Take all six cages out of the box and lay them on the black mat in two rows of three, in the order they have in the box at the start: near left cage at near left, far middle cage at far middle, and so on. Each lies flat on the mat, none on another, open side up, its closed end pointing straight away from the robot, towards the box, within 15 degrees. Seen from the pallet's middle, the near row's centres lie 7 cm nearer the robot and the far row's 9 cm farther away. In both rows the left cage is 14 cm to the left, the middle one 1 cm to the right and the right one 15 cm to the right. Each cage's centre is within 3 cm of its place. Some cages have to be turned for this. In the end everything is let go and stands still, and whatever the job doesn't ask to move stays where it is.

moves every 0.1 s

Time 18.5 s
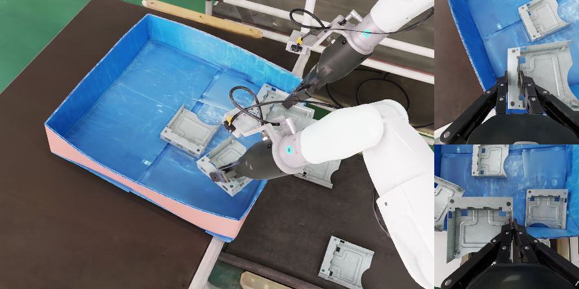C551 R545714448451587506537514592002e639632465 L503716400451579536577520560020e575642317

R562504480496498489500 L555480473499525494490
R560514480497497488500e518484505 L556484473500524495490
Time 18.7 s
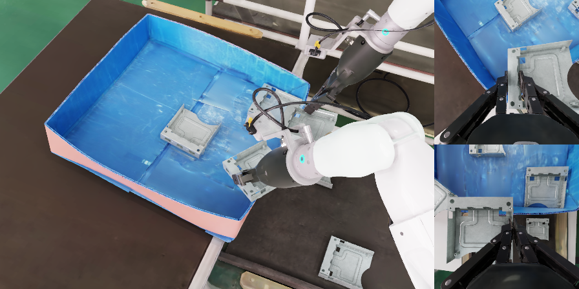C551 R558715444459591503537514592002e642630466 L516713396463582544589518543020e577642307

R555531483497497487500e511491503 L556494477501525495490
R547540486497498487500 L553502480502525496490
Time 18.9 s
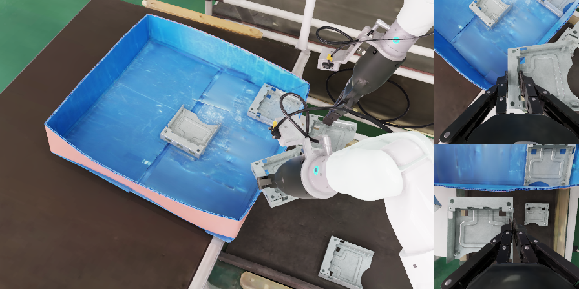C551 R569722440467594500536512592002e644628467 L528711392474582551596516524020e578643299

R541551490498499486500 L543518487502522496490
R536556491498499486500 L534531492501520496490
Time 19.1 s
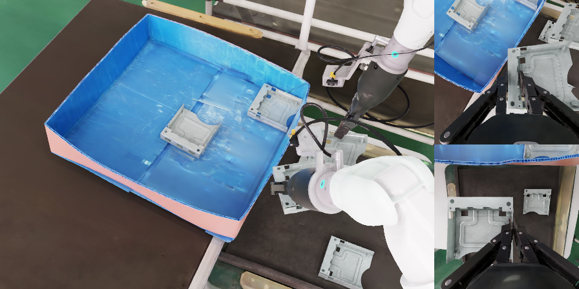C551 R577732438477597498537510592002e642632468 L536715390484582555599514507020e579647295

R532560492498499487500e486519500 L524548500500519497490
R530561493498499488500e486520498 L517559505501517498490
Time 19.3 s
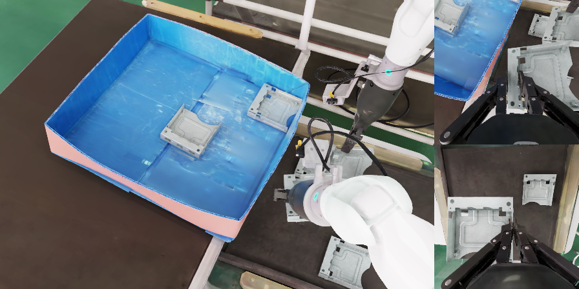C551 R583745437486599497537508592002e639636468 L540724391492582557599515492020e578653294

R528560493499500489500 L511568510501515499490
R528561493499500489500 L507572511501513499490e493537512
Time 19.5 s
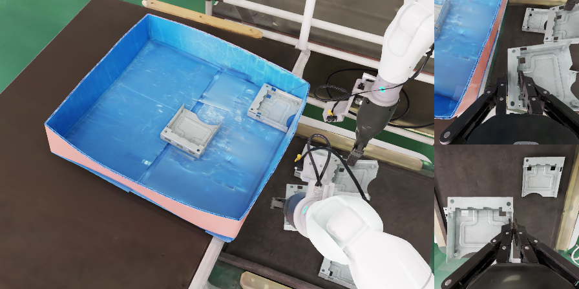C551 R589757435494600496538506592002e635642468 L541737393498581559597516481020e576661295

R525558494499499490500 L504573514501511500490
R523554496500500492500 L502573515500510501490
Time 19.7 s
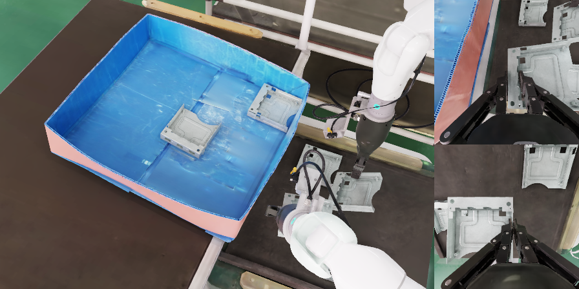C551 R594769434501600495539504592002e632649467 L540750395501581559594519473020e575668298

R519546496500500495500 L502571516500509501490
R517541496500499496500 L501568517501508502490
